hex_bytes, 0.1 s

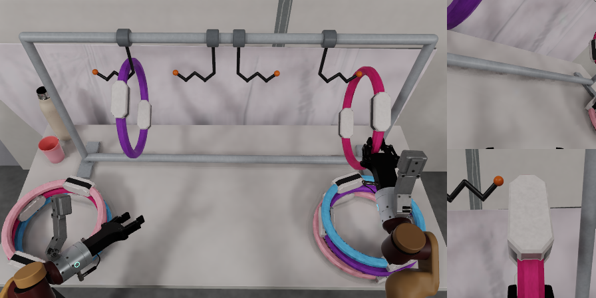R 365 697 564, 3 -2 100, 100 3 -3, 22. L -237 835 432, 61 30 74, 76 -50 -42, 55. Camera 1008, -1 79 62, 100 1 0

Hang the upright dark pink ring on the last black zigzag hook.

87081B8578077F57F7FFF80B7107148AC77A910356
